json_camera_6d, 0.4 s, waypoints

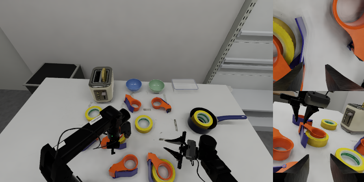R 149 268 656, -92 -15 37, 33 -81 49, 30. L -119 281 696, -5 76 65, 8 65 -76, 32. Camera 802, 2 -70 -72
{"right": {"position": [0.149, 0.268, 0.656], "rotation": [-0.221, -0.573, -0.789, 0.327, -0.806, 0.494], "gripper": 0.030}, "left": {"position": [-0.119, 0.281, 0.696], "rotation": [0.996, -0.016, 0.093, 0.081, 0.648, -0.757], "gripper": 0.032}}

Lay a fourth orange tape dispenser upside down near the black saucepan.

{"right": {"position": [0.148, 0.268, 0.656], "rotation": [-0.221, -0.573, -0.789, 0.327, -0.806, 0.494], "gripper": 0.032}, "left": {"position": [-0.030, 0.322, 0.696], "rotation": [0.996, 0.086, -0.021, -0.069, 0.605, -0.793], "gripper": 0.033}}
